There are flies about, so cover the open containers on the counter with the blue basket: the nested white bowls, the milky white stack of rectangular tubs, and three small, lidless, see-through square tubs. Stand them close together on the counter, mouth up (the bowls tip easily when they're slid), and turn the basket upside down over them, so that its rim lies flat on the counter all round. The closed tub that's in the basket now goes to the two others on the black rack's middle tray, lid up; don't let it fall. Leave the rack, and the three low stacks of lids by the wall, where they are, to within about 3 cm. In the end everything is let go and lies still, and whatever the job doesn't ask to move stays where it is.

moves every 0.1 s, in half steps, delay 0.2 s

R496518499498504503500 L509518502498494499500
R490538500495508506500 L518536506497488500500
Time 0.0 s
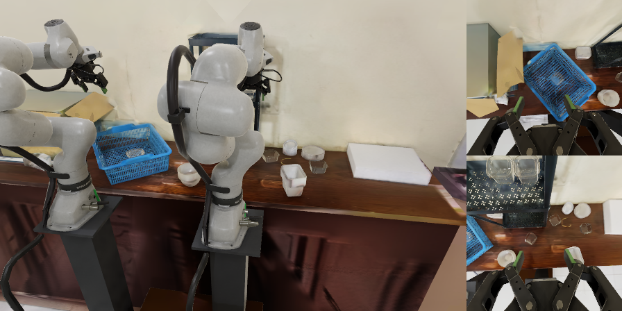C529 R525602557506589546599500486091e488558412 L348603584507589545598501482091e342555436

R477582501489516512489 L541580512494476498500
R468618504484524518489 L559614521491464498500
R460650508481532523481 L574644524490456497500
R458666509479536525491 L579660528488450496500
R460674510477538525483 L578666530488448496500
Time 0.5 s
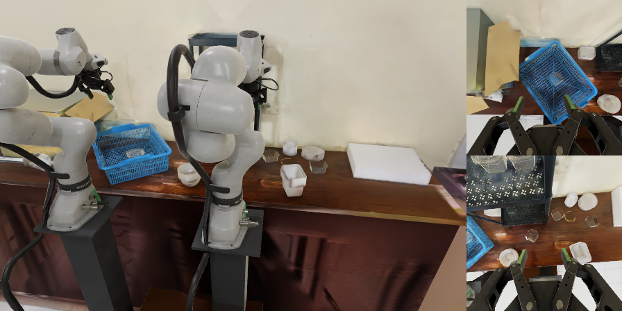C529 R520616556503592539597506478079e488555415 L355617585501591542600501495091e345551441

R462674512477538525492 L575668530488446496500
R464676518475536527484 L572670530491448496500
R465676524475536527492 L570674529495452496500
R471680533474534525485 L565678526502456497500
R476682539475534524492 L559682521507460500500
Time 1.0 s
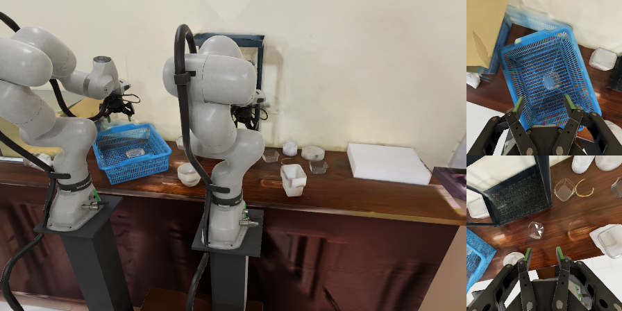C529 R514644556496596528589516458057e491543430 L367644588490593536597502523091e356540458

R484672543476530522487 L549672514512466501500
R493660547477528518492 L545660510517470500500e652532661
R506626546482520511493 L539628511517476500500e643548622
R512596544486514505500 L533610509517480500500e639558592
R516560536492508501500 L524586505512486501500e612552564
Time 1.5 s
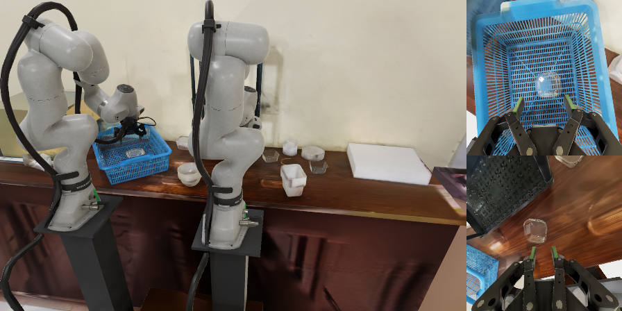C529 R507675559484597517575523438040e501530468 L375673590479590537590502544091e376535487

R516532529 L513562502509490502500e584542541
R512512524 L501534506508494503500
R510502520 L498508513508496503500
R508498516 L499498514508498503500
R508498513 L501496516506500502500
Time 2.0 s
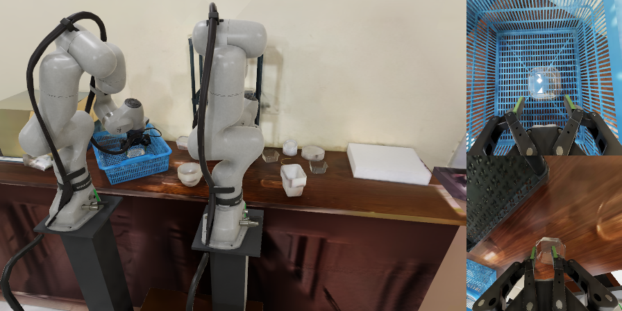C529 R508683562484598513573521435038e501531486 L378684588478590538587501549091e388540496

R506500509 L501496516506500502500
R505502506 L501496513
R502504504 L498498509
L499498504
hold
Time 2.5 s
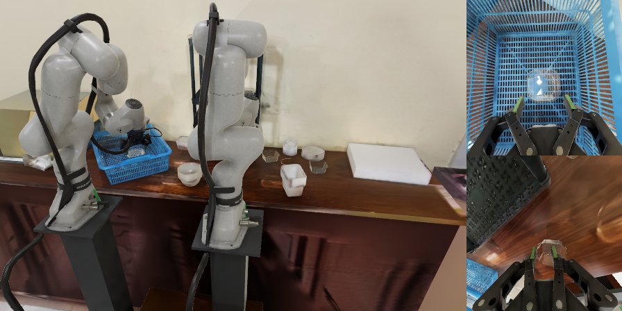C529 R509683564484598514573521435038e501531487 L378683590477588541587500549091e389541496

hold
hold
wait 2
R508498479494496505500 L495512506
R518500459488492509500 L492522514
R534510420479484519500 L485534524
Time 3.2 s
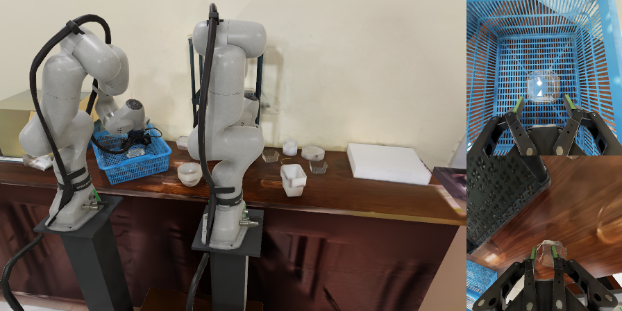C529 R509683564484598514573521435038e502531487 L378684591477588541587500549091e391543498

R546516393471480526500 L479540532500498500500
R529538412476484522500 L478540533
R507556443485490514500 L480538535
R487560473491494506500 L486530529
R479558485492494504500 L491522526
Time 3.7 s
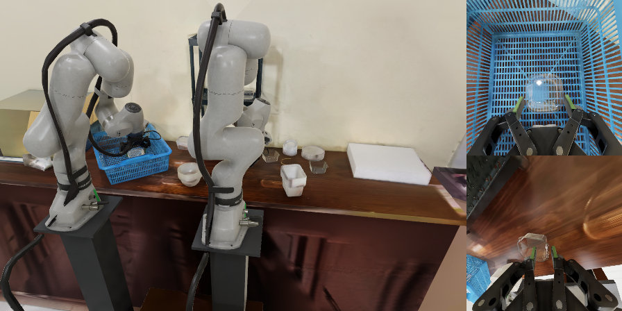C529 R515687552474596502575522438038e504531488 L375690594477589540587500549091e394545506

R485542497494496501462 L496512519502498501493
R492524501496496499462 L499504514502498501493
R496512502498498499464 L502500511503500500460
R496504502498498499474 L504500508503500500460
R496500502500500500484 L504480508503500500460
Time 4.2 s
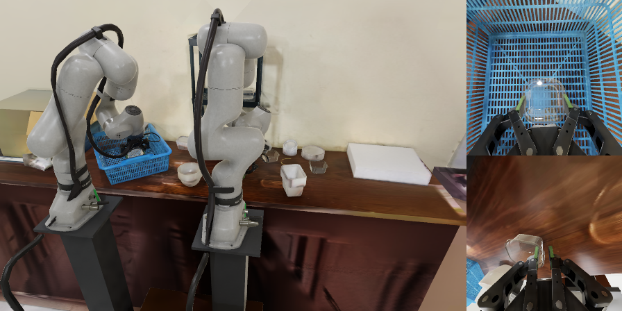C529 R513695549471596498576521439021e503534498 L373693597476589540587501550083e397549511

R494500501500500500494 L504462508500500500460
R498480496 L518416513
R501458496 L532378514
R546450504 L550364507
R588444512 L558372493491502496490
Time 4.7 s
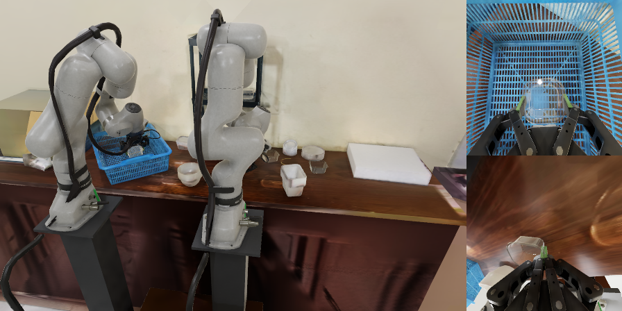C529 R513695550472596497578520440002e504534498 L373684602474586544586500551083e394546505

R627452519501500506499 L546412482486502495490
R649464523499496504499 L529444477485502497490
R654476531499482504499 L513480475485500497490
R654490536495470504499 L502498477487500498490
R651502541493456502499 L498510476487500498490
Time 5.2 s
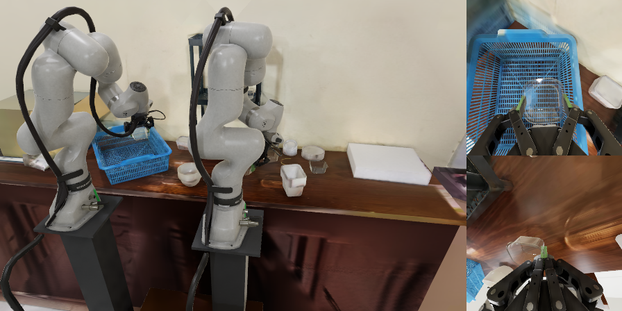C529 R534687555473596499579522442001e508534497 L382663604476585546587498550083e382538490

R653510545492446501499 L495514476487500498490
R648516544490442500499 L495516476487500498490
R645516542490442500499 L496516475487500498490
R610532529490458500499 L498516479488500499490
R575544516490472503499 L499512484491500498490
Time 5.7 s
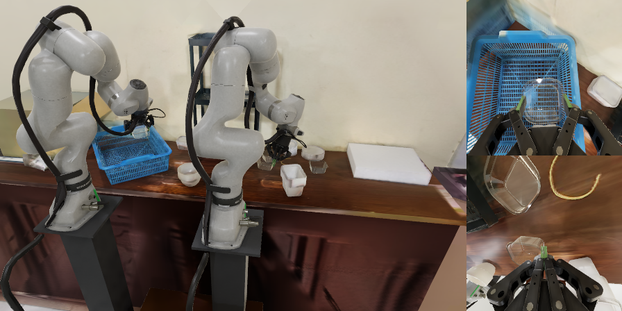C529 R556687563475596493591522465001e513539508 L382663604476586545586498550083e380537488

R540544502490484503499 L499508492
R520536497492490504499
R510518497495496504499
R508502499
R510496497 L499496502
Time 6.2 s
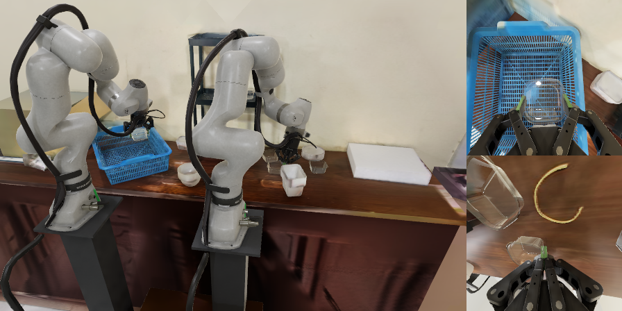C529 R567695566477596485596520479002e518547519 L382665601477589540586500550083e378536490

R508496496 L499496502
R508496496 L499496502
R508496496 L499496502
R505496496 L498496503
R502496497 L498496503
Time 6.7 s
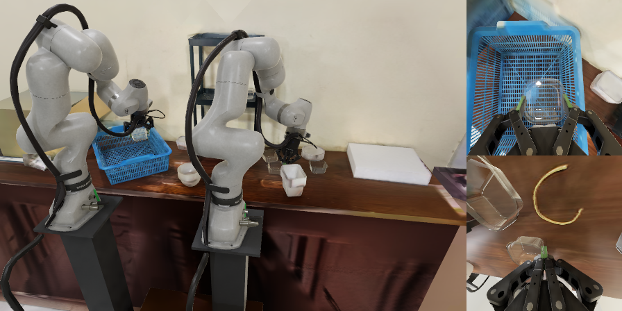C529 R568695566476596486595521479001e519548520 L382665601477589540587500550083e378536490

R498496499 L498496503
R498496499 L499496502
hold
hold
hold
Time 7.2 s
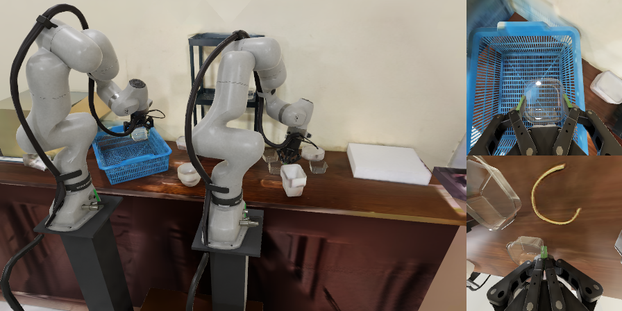C529 R568695566475596485595522479001e519548520 L382665601477588540586500550083e378536489

hold
hold
hold
R498498499500500500529 L516492495500504500490
R498498499500500500528 L536482492502508501490
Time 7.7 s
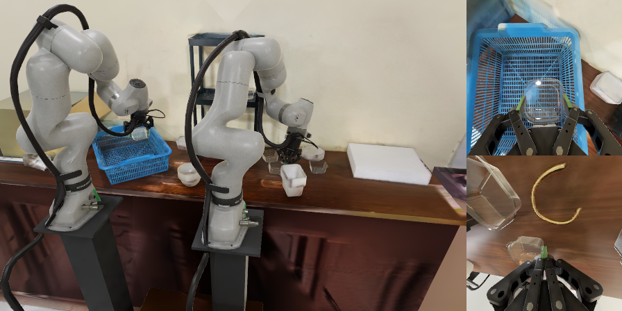C529 R568695566475596485595521479001e519548520 L381664602476588541587500550083e378536488

R503476502500500500526 L575460483504518501490
R510454507500500500516 L607440476506524502490
R543426509506500499508 L633422471506530502490
R576404508511498498500 L646414470508534503490
R626418501520496497500 L648410470506534505490
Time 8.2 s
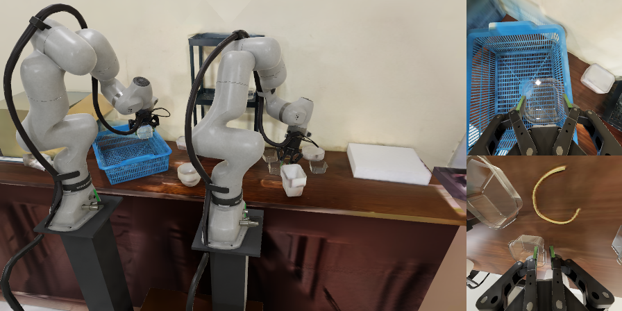C529 R570691567476596484596521481030e520548519 L396658598481588544591498541083e376536481

R661438494526490499500 L646410470506534505490
R682470495528486498505 L645412472506534505490
R690496505530486500505 L645412472506534505490
R680522525528486498506 L645414472505534504490
R665540542526486499500 L646416473505534504490
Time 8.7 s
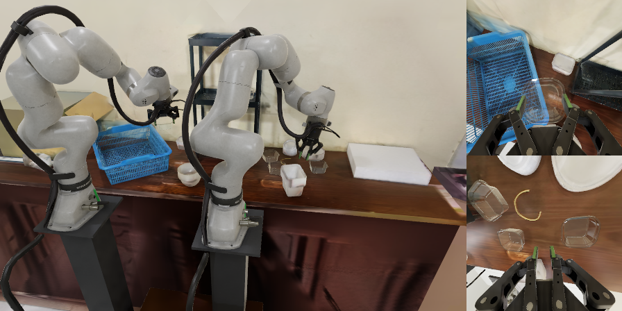C529 R598678565479598497597521488036e527548514 L425642591491585552598498520083e372538470

R626544548519488501500 L649418473505534504490
R596542548514490501500 L651420474505534504490
R558532540509492502500 L652422475502534504490
R531522535507494500500 L654422476502534504490
R513514529506496502500 L653418491505534504490
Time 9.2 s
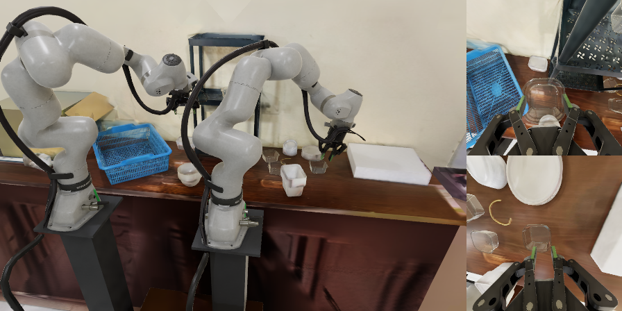C529 R620681567480598506598521495038e539556517 L450627584501582557600498501083e371538467

R505510524506498502500 L647410509508532503490
R503508520506498502500 L614410561514522501490
R504510515506498502500 L584408606520514500490
R503510512 L551436644521506498490
R504508508 L536462660521504495490
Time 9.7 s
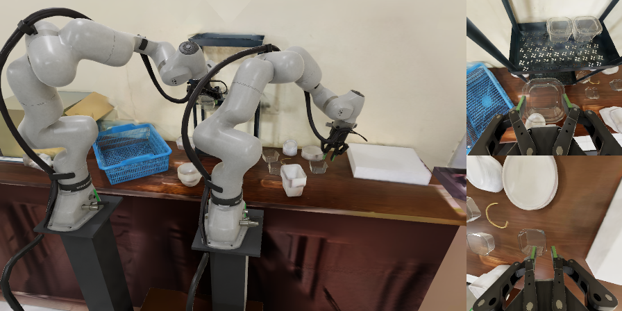C529 R622682570479598507598521498038e542559518 L478609581512577563598500482083e377539472

R502506504 L530488658514504495490
L528502652508504496490
L522520615487504501490e543508604
L520532581469504502490
L512536548459504502490
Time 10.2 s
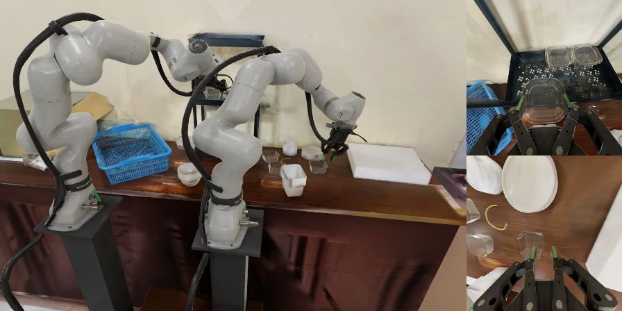C529 R623684571479597508598522498038e543561519 L482610605511572568598502482083e388541484

L509528532457502501490
L509506522470504498490
L504502515480502497490
L500502510490502497490
L497500510492502497490
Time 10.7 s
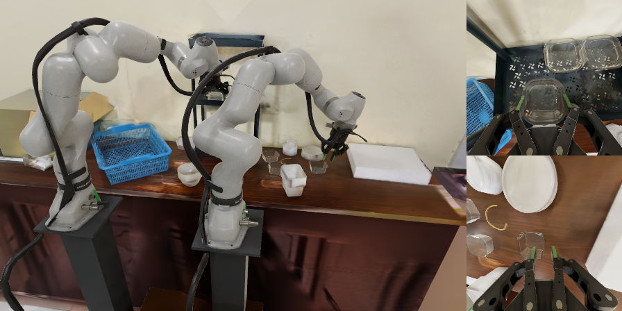C529 R623684571479597508598522499038e543561519 L484618610509585552598502481083e393543495

L496500509494500498490
L496500509494500498490
L496500509495500496490
L496500509
L496500509
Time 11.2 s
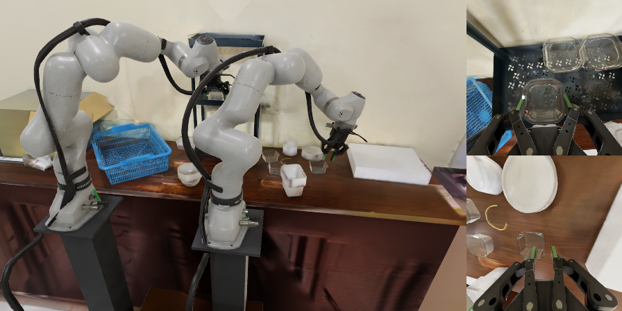C529 R623684571479597508598522499038e543561519 L484618610508586551598502481083e393544497

L496500509
L496500509
L496500509
L496500509
L496500509
L496500509
R495514496500498500500 L497498508498500499514
R494532495500494500500 L498498503500500500507
R490556497500492500500 L496482492507500498507
R488574499500492500500 L494464481512500494500
R494574501 L485440457516500492500
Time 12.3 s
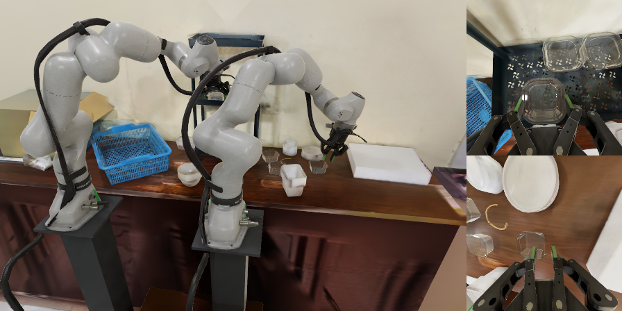C529 R621685571477597508597523500038e543561519 L484619608508586550598503480090e392543495

R502568504 L475424432517500487500
R506548505502498494463 L467436399505500486500
R511532505502500494463 L468462412495502486500e387446502
R511520505502500494465 L465490410484502491500e396456510
R512514504502500494475 L462508433484500495500
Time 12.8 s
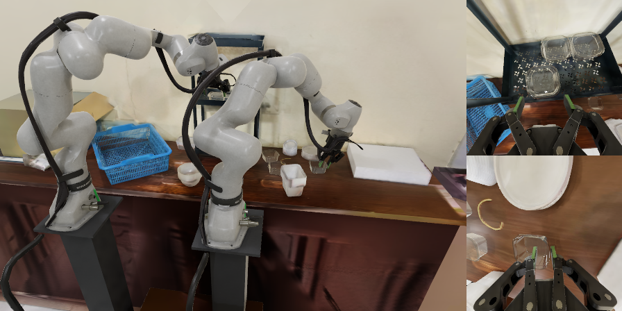C529 R619693570476597507597524502031e544564521 L483609595508580559598505480090e384539488

R512514504502500494485 L443510436483502500500
R512516504501500496495 L442510450484502501500
R510516503 L416510436479506502500
R509516502 L376514456475514507500
R507516500 L337512479477520511500
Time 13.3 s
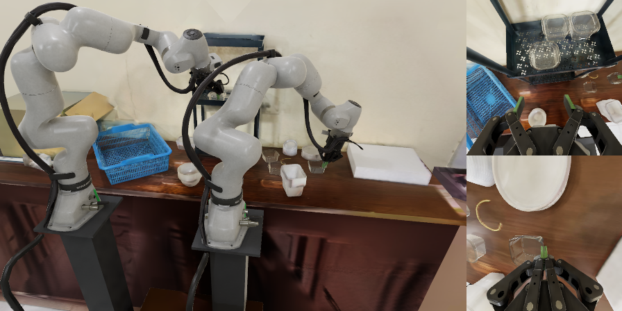C529 R620694571477597508597523502001e544564521 L475609577510587549597501477090e368534482

R507498498 L310512505481524513500
R506482495 L298516515481526513500
R518472469500516497500 L294524517481528513500
R527462443500528497500 L296530514479528512500
R530468422498538499500 L300538512479530512500
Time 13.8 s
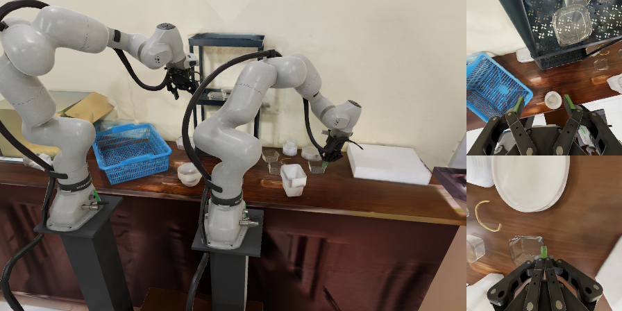C529 R620693571478597508598522502001e545564521 L449610575510594533593502464090e357534471

R521474417499542502500 L302542509479530512500
R505488442499532504500 L305548509478528513500
R492502467499520504500 L308552505478528513500
R484506488498512503500 L309554506479528515500
R484510495498506503500 L305554509479526515500
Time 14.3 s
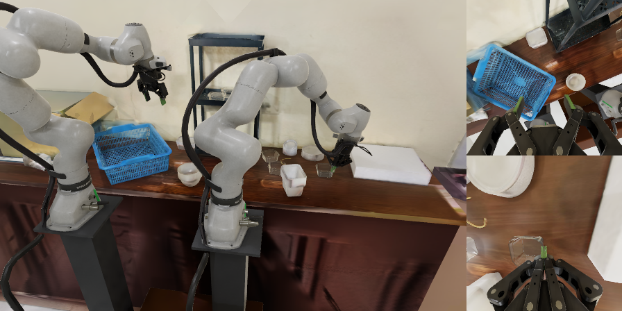C529 R627693560481597512597520485001e546562517 L413615577508598517585502448090e346536464

R482508497496506502529 L310550512483524517500
R482508497496504502529 L319546514485522517500
R485488494498504503527 L355538512488518516500e496496512
R495460494498504503517 L386532510491514516500e498494513
R482424507500500503508 L422522508495508514500
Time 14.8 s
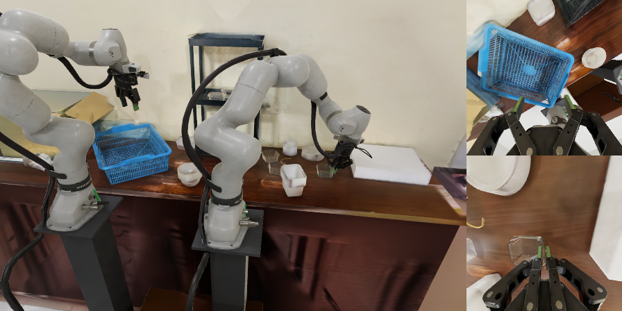C529 R627695558481597512596521483022e546562517 L381623578506600502575497434090e342536463

R467394515503496502500 L447518508498504513500
R418400541509488504500 L461514509499502512500
R366416561512478507500 L465514507499502512500
R328440575514472508500 L465514507499502512500
R315458583516470505500 L465514507499502512500
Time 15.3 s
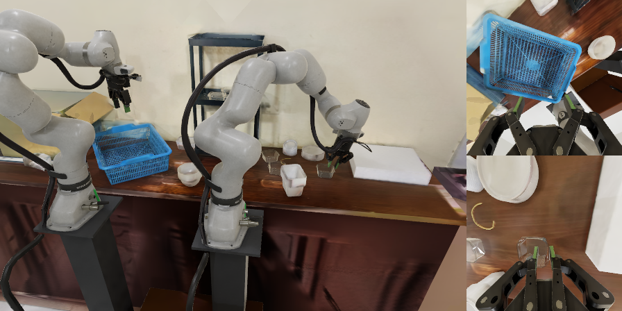C529 R623685564482597517597520488030e542557515 L376624578505600500573497432090e341536464

R317472584518470503505 L471512509498500509500
R322478583519472504505 L480508507
R329486581519472504506 L488506506
R334490581519474501500 L496502505
R351492574516476502500 L499498504
